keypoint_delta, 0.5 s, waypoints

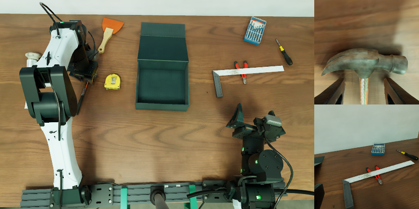R 320 601 183, 20 12 97, 97 10 -21, 99. L -253 768 359, -4 98 -21, 98 -1 -22, 41. Camera 785, 3 95 32, 100 -4 0

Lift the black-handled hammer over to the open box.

R500500500 L500504498496499499504499496
